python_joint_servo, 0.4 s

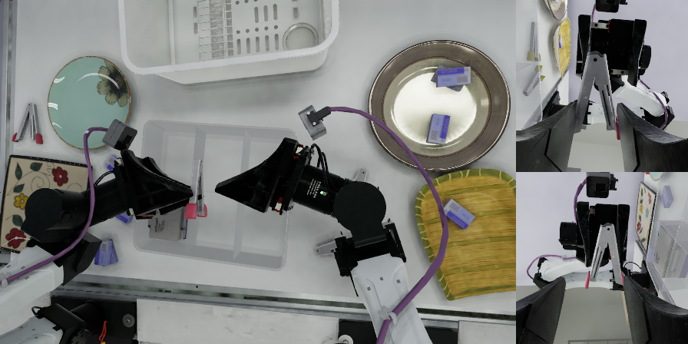R joints 17 93 31 60 -52 91, 290 -54 187, 35 94 -1, -4 0 -100, 60. L joints -25 91 30 55 42 -90, 277 21 174, 38 -92 -8, 9 -5 99, 41. Camera 298 -197 707, 2 20 -98, 1 -98 -20
right.servo_j([0.290, 1.622, 0.542, 1.052, -0.906, 1.581])
right.gripper.move(0.060)
left.servo_j([-0.444, 1.596, 0.525, 0.960, 0.738, -1.563])
left.gripper.move(0.041)

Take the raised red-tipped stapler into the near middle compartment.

right.servo_j([0.299, 1.626, 0.558, 1.045, -0.879, 1.566])
right.gripper.move(0.059)
left.servo_j([-0.459, 1.591, 0.500, 1.079, 0.722, -1.573])
left.gripper.move(0.030)
